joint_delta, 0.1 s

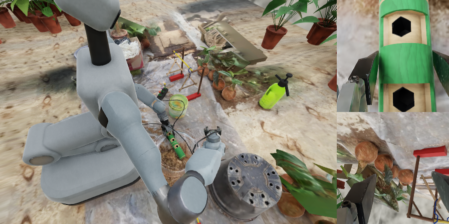R joints -3 19 -65 98 -134 -1 16, 506 -200 312, 50 62 -60, -86 46 -24, 59. L joints 56 -63 27 -82 9 20 29, 282 -52 29, 13 -58 -81, -99 -13 -7, 52. Camera 61 -565 1149, 21 56 -80, 94 -35 0

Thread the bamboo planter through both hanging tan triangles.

R500500500500500500500501 L501508498479498514505459
